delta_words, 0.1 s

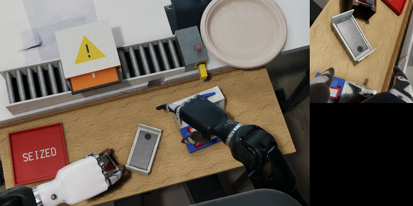R 34 1080 302, -61 79 -4, -58 -41 71, 84, tips -21 62 178, -19 162 184, -23 86 125, -40 84 125, -57 84 117. L -111 1078 192, 34 90 28, 91 -39 14, 62, tips 21 83 170, 21 164 175, 26 105 118, 46 107 114, 62 108 107. Camera 1121, 0 95 32, 100 0 0

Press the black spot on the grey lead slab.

R left 30 away 2 tipaway 3 ccw 2 open 5t500500500i500500500 L right 5 away 5 tipaway 2 cw 3 tipleft 2 open 4t500500500i500500500
